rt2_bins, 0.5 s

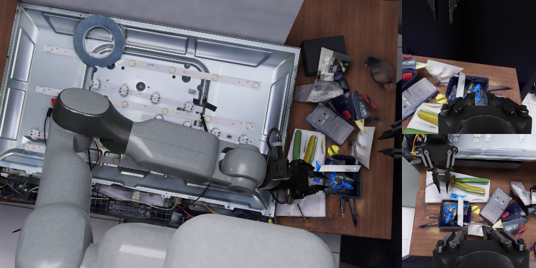R 350 -363 199, -4 27 -96, 99 14 0, 29. L 254 -270 102, 10 -77 -62, -98 -19 8, 20. Camera 108 13 1361, 17 3 -99, 17 -99 0

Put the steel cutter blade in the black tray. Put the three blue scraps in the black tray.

0 128 128 128 128 128 128 173 127 135 133 128 128 128 196
